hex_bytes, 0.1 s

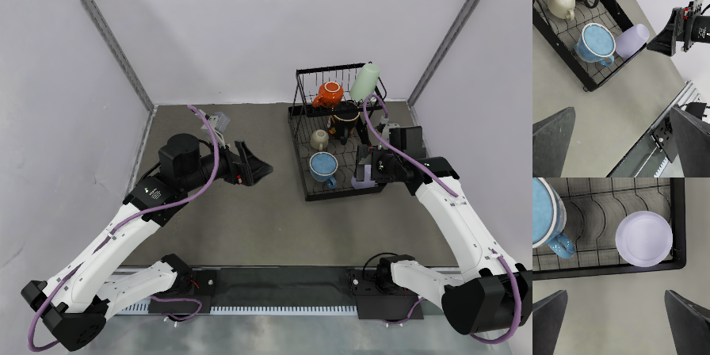R 292 681 393, -6 79 62, 100 5 3, 85. L -42 538 343, 76 27 59, 62 -57 -54, 85. Camera 859, -3 87 49, 100 3 0

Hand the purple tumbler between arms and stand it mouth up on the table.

7EC82081A7F57DE7F0000800800800800800800000
